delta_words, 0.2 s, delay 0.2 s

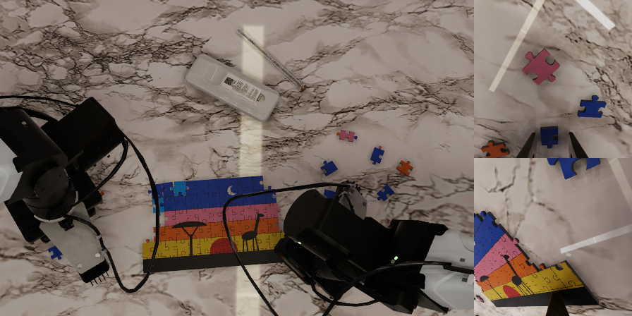R 82 843 154, -44 88 20, 69 47 -55, 0. L -214 845 196, -6 100 -5, -83 -7 -56, 28. Camera 859, 2 95 32, 100 -2 0

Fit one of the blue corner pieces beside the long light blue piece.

R right 10 down 6 away 3 cw 1 tipright 3 L up 1 tipaway 1 close 5
